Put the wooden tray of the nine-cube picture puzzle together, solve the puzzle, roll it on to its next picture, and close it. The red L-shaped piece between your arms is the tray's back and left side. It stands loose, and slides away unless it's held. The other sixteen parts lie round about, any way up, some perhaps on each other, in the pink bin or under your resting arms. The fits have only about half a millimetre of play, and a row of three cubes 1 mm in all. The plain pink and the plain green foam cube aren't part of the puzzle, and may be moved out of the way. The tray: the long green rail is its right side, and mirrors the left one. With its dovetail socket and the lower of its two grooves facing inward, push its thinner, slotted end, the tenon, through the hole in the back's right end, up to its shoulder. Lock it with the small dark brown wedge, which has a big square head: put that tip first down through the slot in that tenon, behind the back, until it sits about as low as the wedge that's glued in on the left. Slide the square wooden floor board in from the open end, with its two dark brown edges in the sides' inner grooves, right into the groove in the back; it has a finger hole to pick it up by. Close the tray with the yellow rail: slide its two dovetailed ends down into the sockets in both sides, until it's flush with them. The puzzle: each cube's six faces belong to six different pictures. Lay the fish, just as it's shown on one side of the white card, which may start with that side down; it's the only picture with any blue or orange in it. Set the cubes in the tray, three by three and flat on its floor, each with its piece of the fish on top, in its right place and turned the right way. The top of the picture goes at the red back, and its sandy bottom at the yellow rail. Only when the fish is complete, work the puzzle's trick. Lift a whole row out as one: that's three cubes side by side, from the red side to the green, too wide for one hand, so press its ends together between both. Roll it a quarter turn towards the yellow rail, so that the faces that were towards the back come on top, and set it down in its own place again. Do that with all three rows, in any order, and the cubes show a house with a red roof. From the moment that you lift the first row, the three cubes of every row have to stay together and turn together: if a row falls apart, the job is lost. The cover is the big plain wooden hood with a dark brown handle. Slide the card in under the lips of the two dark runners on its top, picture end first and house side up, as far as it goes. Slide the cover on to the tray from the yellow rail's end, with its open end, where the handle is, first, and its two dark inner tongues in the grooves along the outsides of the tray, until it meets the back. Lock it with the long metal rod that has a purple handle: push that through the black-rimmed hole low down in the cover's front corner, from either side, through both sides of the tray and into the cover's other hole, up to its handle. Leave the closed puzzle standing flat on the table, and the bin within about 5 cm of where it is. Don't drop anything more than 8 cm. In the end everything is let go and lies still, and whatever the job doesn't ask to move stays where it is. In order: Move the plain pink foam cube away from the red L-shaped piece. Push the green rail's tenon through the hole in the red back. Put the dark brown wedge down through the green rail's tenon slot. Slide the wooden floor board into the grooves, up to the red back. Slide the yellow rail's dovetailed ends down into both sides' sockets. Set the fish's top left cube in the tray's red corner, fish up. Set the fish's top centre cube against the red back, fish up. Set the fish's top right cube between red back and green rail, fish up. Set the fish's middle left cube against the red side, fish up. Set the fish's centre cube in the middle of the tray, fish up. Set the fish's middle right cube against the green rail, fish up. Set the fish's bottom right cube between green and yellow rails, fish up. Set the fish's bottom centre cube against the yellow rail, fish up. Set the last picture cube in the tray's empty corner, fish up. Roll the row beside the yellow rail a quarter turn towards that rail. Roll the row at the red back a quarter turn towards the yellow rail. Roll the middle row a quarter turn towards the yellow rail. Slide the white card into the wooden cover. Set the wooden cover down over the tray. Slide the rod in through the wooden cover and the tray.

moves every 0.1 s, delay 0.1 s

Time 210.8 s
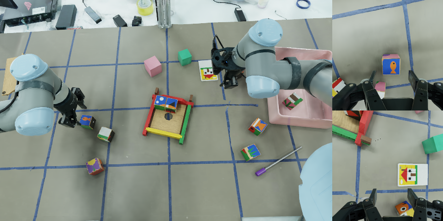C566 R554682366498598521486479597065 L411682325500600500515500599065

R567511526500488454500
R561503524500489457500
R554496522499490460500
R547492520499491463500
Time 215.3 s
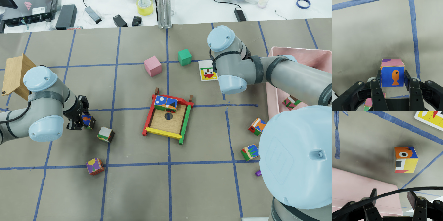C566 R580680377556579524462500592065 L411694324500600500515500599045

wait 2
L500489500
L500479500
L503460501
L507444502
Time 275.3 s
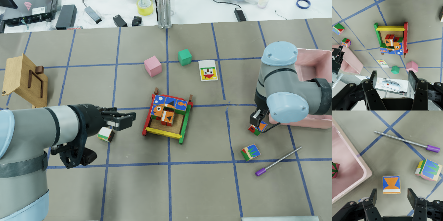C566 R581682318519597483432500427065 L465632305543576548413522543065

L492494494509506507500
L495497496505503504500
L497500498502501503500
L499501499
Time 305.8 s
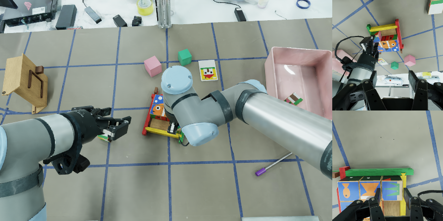C566 R502686317500600501475500403050 L463631304541576551413515547065

R506445502
R517432504
R528423506
R537419508
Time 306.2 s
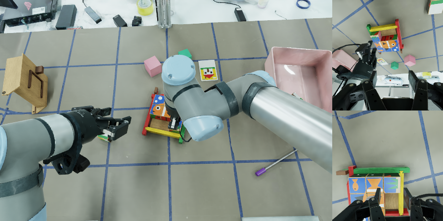C566 R505670318500600501474501403050 L463631304541576551413515547065

R531437507
R534436508
R525453505500500500515
R518464504500500500515
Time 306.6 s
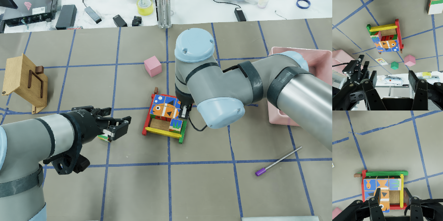C566 R512656320500600501474501403050 L463631304541576551413515547065

R510477502500500500515
R505487501500500500515
R502493501
R501497500
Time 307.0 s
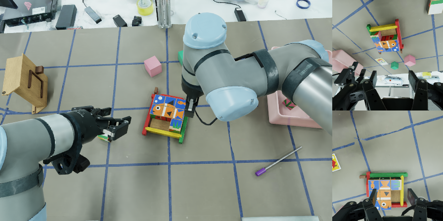C566 R515651320500600501474500403065 L463631304541576551413515547065

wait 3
R502500502499502500500
R509502508498507500500
R520505516496514500500
R533509526494524500500
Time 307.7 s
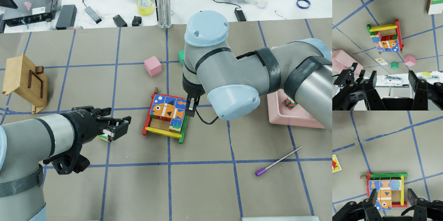C566 R516651321500600500471500404065 L463631304541576551413515547065

R548514535492533500500
R563518542490542500500
R578521547487551499500
R593524550485558499500
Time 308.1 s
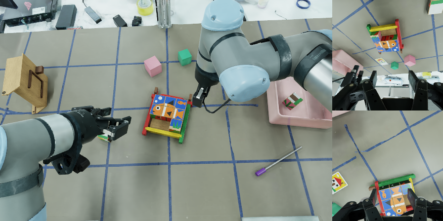C566 R528654330499600493445493417065 L463631304541576551413515547065

R605526550483564499500
R616527547482569499500
R592521535486554499500
R597522530485555499500
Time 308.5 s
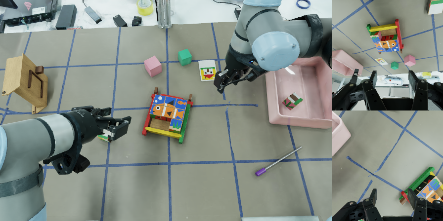C566 R553660341492598482411485457065 L463631304541576551413515547065

R603523525484557498500
R615525522481563498500
R624526517479567498500
R597521511483552499500
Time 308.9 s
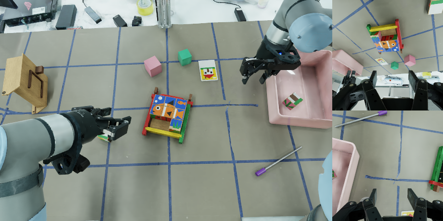C566 R582666348481595474402484513065 L463631304541576551413515547065

R597520505483551499500
R594520501483549499500
R596520497482550499500
R594519493482549500500
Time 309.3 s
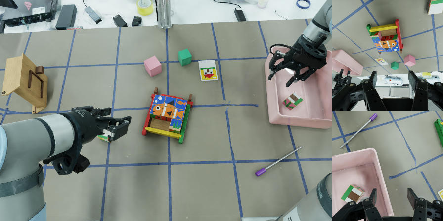C566 R602670349472591471414489549065 L463631304541576551413515547065

R585517491484544500500
R570515490486537500500
R552511492490527500500
R533508494493517500500
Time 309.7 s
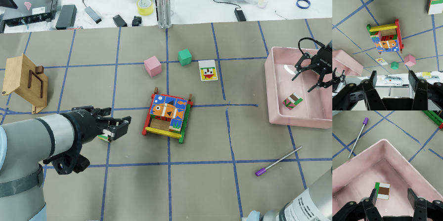C566 R622673346461587471438498578065 L463631304541576551413515547065

R519505497496510500500
R510503498498505500500
R504502499
R502502500
